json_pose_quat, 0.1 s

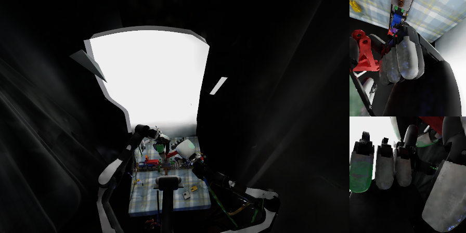R 451 -30 255, 1 87 -50, -77 -31 -56, 41, tips 52 111 66, 60 46 72, 27 85 -6, 44 78 -15, 57 75 -29. L 457 26 212, -71 -59 -39, 66 -35 -66, 14, tips 38 -92 70, 42 -55 75, 19 -77 4, 34 -75 -9, 48 -74 -22. Camera -47 -45 1183, 64 0 -77, -3 -100 -3
{"right": {"position": [0.451, -0.030, 0.255], "rotation": [0.457, -0.781, 0.371, 0.209], "gripper": 0.041, "thumb": [0.052, 0.111, 0.066], "index": [0.060, 0.046, 0.072], "middle": [0.027, 0.085, -0.006], "ring": [0.044, 0.078, -0.015], "little": [0.057, 0.075, -0.029]}, "left": {"position": [0.457, 0.026, 0.212], "rotation": [0.028, -0.608, -0.569, 0.553], "gripper": 0.014, "thumb": [0.038, -0.092, 0.070], "index": [0.042, -0.055, 0.075], "middle": [0.019, -0.077, 0.004], "ring": [0.034, -0.075, -0.009], "little": [0.048, -0.074, -0.022]}}

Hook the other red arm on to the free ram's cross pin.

{"right": {"position": [0.453, -0.025, 0.247], "rotation": [0.455, -0.782, 0.371, 0.210], "gripper": 0.038}, "left": {"rotation": [0.028, -0.609, -0.569, 0.553], "gripper": 0.000}}
